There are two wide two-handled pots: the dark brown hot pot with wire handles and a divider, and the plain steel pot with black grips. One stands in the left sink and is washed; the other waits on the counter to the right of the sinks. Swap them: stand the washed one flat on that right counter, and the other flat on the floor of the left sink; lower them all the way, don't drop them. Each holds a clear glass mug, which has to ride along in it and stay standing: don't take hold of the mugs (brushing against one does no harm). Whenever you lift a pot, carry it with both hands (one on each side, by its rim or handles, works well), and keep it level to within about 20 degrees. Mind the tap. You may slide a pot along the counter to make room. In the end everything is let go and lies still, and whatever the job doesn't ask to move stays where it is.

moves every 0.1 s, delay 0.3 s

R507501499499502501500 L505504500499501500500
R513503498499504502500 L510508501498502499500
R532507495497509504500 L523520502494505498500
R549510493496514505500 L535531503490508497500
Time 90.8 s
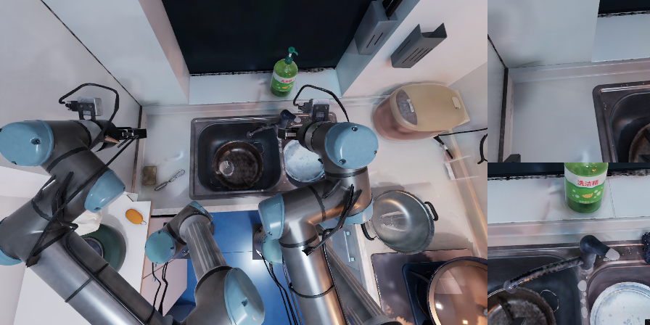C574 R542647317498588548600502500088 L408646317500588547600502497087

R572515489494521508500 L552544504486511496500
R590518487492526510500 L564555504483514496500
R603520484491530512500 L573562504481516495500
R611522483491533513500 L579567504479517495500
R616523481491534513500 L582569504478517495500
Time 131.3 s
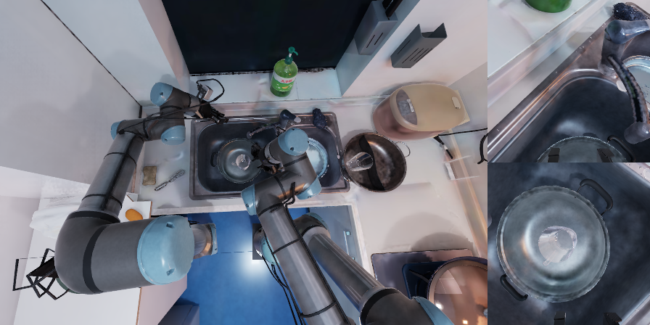C574 R512700305474596507561522424032 L477699357557581515560472425031

hold
hold
hold
hold
hold
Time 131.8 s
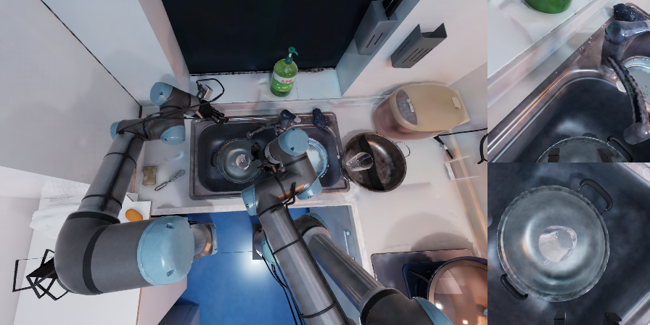C574 R512699305474596507561522424032 L477698357557581515560472425031

hold
hold
hold
hold
hold
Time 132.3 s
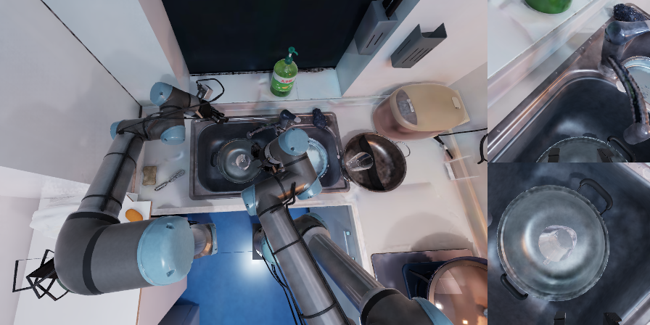C574 R512699305473596507561522424032 L477698357557581516560472425031

hold
hold
hold
hold
hold
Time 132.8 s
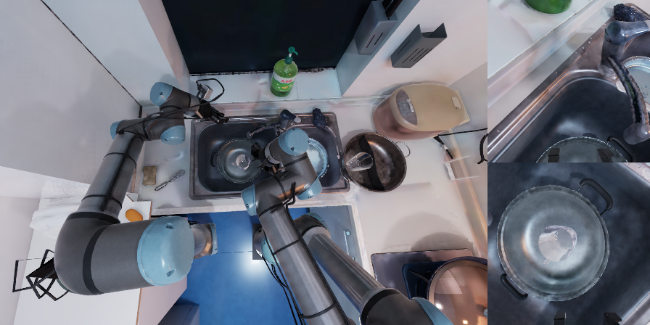C574 R512699305473596507561522424032 L477698357557581516560472425031

done
